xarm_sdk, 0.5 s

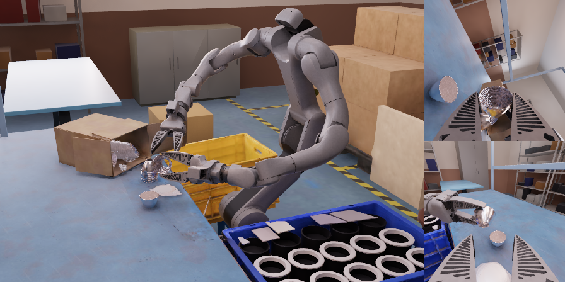R 535 21 170, 49 78 -39, 85 -53 0, 83. L 566 141 164, 69 -73 -5, -16 -22 96, 71. Camera 968 1747 857, -32 -88 -34, -94 34 0
right.set_servo_cartesian([534.7, 21.5, 170.1, -179.6, -66.9, 57.6])
right.set_gripper_position(588)
left.set_servo_cartesian([566.0, 140.7, 164.0, 92.9, -15.4, 42.5])
left.set_gripper_position(501)

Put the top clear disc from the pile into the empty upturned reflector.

right.set_servo_cartesian([541.9, 28.0, 134.4, -179.2, -52.9, 56.2])
right.set_gripper_position(594)
left.set_servo_cartesian([569.2, 166.1, 137.3, 99.5, -36.1, 39.4])
left.set_gripper_position(464)
